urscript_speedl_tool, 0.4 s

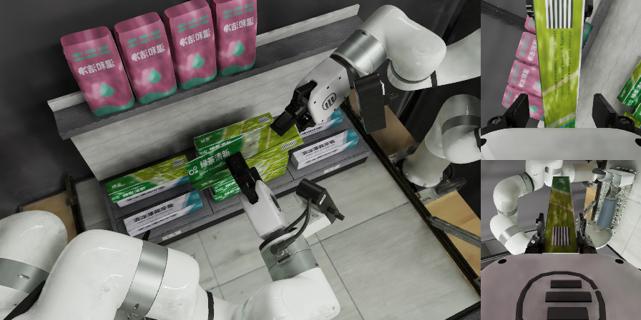R 83 597 419, -71 38 -60, 36 92 16, 34. L 6 636 369, -40 0 92, 36 92 15, 74. Camera 1070, 1 86 51, 100 -1 0

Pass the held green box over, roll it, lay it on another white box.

speedl(in_tool([-0.041, -0.022, 0.000, 0.00, 0.00, 0.00]), a=5) # right
rq_move(188) # right
speedl(in_tool([0.008, -0.024, 0.003, 0.00, 0.00, 0.00]), a=5) # left
rq_move(158) # left
